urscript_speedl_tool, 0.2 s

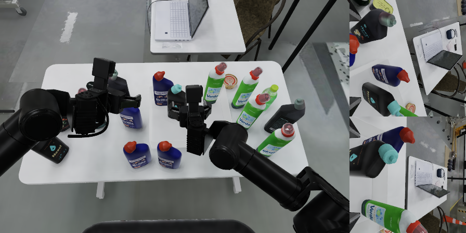R 65 657 412, -4 50 86, 100 -2 6, 106. L -149 583 401, 26 64 72, 94 -1 -33, 107. Camera 851, 2 88 47, 100 -2 0

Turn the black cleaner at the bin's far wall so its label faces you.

speedl(in_tool([-0.005, -0.062, 0.026, -0.45, -0.06, 0.30]), a=5) # right
rq_move(0) # right
speedl(in_tool([-0.002, -0.002, 0.003, -0.01, -0.01, 0.00]), a=5) # left
rq_move(1) # left
